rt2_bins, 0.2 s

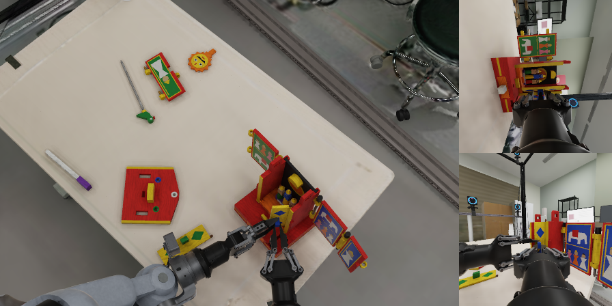R 443 208 115, 63 78 1, 78 -63 0, 11. L 442 220 111, 98 -22 -1, 1 -1 100, 35. Camera 106 -6 1335, 28 31 -91, 74 -67 0

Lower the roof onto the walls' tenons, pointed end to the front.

0 128 128 128 128 128 128 255 124 129 128 128 128 128 152
